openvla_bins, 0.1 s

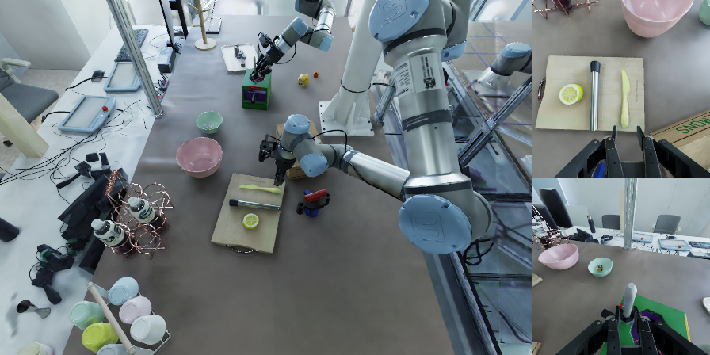R -55 -517 1376, -69 55 47, -24 -79 57, 29. L 45 7 1099, -17 56 81, 16 -80 58, 42. Camera 1000, 1 -59 -81

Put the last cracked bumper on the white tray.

128 118 114 128 128 128 1 128 128 128 128 128 128 123
